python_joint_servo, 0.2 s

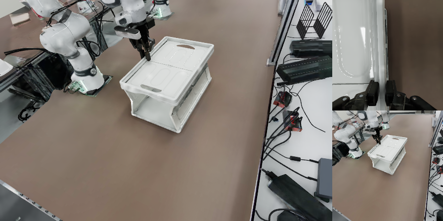R joints -12 -26 23 -150 12 125 98, 388 76 226, 0 -1 -100, -100 9 0, 10. Camera 880 -605 744, -35 56 -75, 90 41 -12
arm.servo_j([-0.212, -0.459, 0.399, -2.612, 0.201, 2.181, 1.711])
arm.gripper.move(0.010)

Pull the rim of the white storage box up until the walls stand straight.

arm.servo_j([-0.212, -0.471, 0.392, -2.588, 0.202, 2.146, 1.706])
arm.gripper.move(0.000)
